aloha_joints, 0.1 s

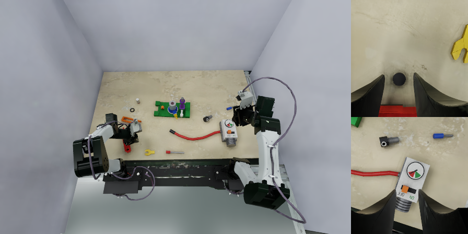R joints -12 53 57 -52 -22 -24, 240 -305 215, 68 24 -70, 35 -94 1, 31. L joints 11 78 30 -35 45 80, 209 247 26, 21 -68 -71, -95 -30 0, 42. Camera -163 8 966, 48 0 -88, -1 -100 -1
[0.185, 1.360, 0.524, -0.607, 0.786, 1.395, 0.48, -0.202, 0.920, 0.989, -0.914, -0.387, -0.425, 0.35]

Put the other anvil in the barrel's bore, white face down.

[0.185, 1.360, 0.524, -0.608, 0.773, 1.386, 0.49, -0.202, 0.920, 0.989, -0.914, -0.387, -0.425, 0.35]
